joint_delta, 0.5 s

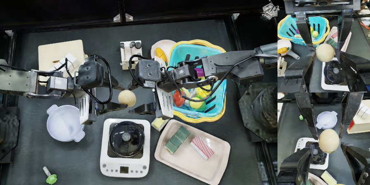R joints 0 -12 29 0 18 0, -3 -11 243, -1 81 -59, 100 1 0, 55. L joints -1 -14 30 9 13 -10, 0 12 260, 0 -86 -50, -100 0 0, 41. Camera -264 -16 890, 40 -2 -92, -8 -100 -1

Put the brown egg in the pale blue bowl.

R500444517500539502501 L501433531445665548474
